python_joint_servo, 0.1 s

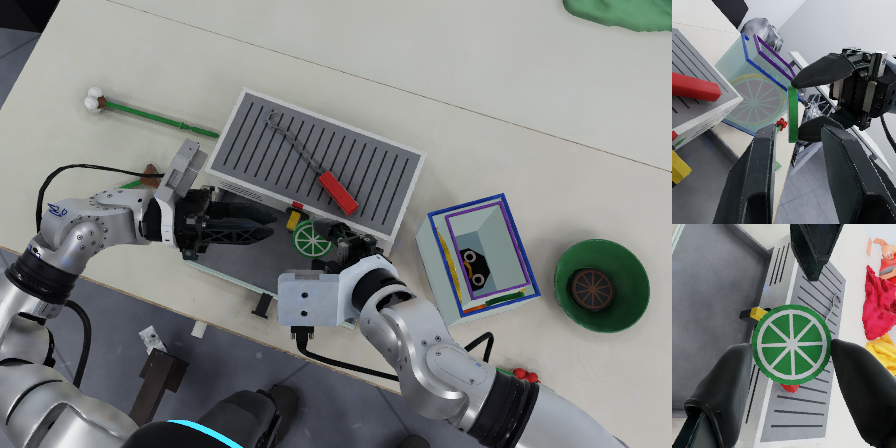R joints -91 -54 71 -32 30 35 20, 270 59 160, 30 73 -61, 69 28 67, 45. L joints -14 62 7 -6 -89 47 -45, 263 120 164, 39 -92 0, -65 -27 71, 25. Camera 135 -28 827, 24 11 -96, 44 -90 0
right.servo_j([-1.594, -0.942, 1.240, -0.563, 0.527, 0.615, 0.355])
right.gripper.move(0.045)
left.servo_j([-0.243, 1.089, 0.119, -0.107, -1.545, 0.814, -0.793])
left.gripper.move(0.025)

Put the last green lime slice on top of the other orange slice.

right.servo_j([-1.597, -0.966, 1.240, -0.547, 0.495, 0.567, 0.366])
right.gripper.move(0.038)
left.gripper.move(0.026)
